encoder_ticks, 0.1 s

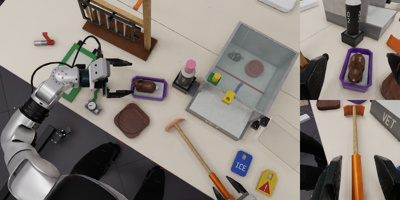R joints 9 -62 -10 10 41 -10 79, 207 -227 69, 36 84 -40, 92 -39 0, 43. L joints -14 49 0 -5 -38 19 -48, 322 142 104, 58 -77 -26, -80 -60 0, 77. Camera 145 -36 849, 20 12 -97, 52 -85 0
2154,1347,1935,2157,2518,1931,2944,43,1885,2608,2051,1989,1616,2270,1502,77

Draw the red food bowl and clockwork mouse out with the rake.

2154,1354,1938,2187,2517,1910,2956,42,1885,2608,2051,1989,1616,2270,1502,76
